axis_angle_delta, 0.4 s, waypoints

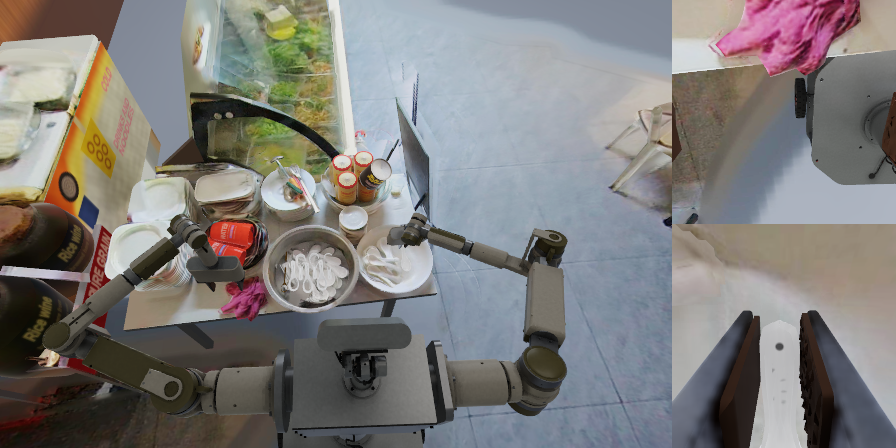R 585 -222 52, 21 3 -98, 11 -99 -1, 14. L 359 404 228, -3 0 -100, -1 -100 0, 84. Camera -128 43 1385, 52 0 -85, -3 -100 -2

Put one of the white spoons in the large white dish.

right position: -0.1 -0.1 -0.6; rotation: -0.51 0.46 -0.73 0.1; gripper: 2.8
left position: 0.0 0.0 0.0; rotation: -0.82 -0.08 0.57 0.1; gripper: 8.3
